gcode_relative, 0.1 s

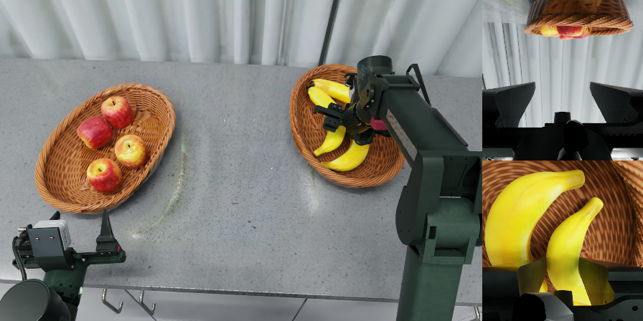R 531 -228 54, 38 15 -91, 21 95 24, 37. L 265 261 152, 99 5 -11, -6 100 -3, 80. Camera 3 -11 737, 55 1 -84, 1 -100 0

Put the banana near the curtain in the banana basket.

T1 G91 G1 X-0.1 Y0.4 Z0.3 A0.0 B0.0 C0.0 S52.7
T2 G91 G1 X0.0 Y0.0 Z0.0 A0.0 B0.0 C0.0 S81.4
